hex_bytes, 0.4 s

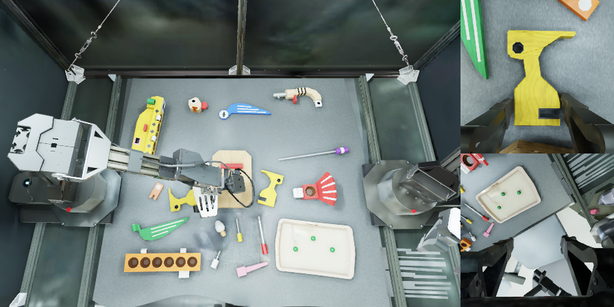R 372 511 -24, -19 95 -23, 81 1 -59, 60. L -109 814 137, -28 96 -3, -19 -2 98, 49. Camera 828, 0 95 32, 100 0 0

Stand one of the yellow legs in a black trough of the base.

80080080080080080000081E7FE7938167F37F6DD7
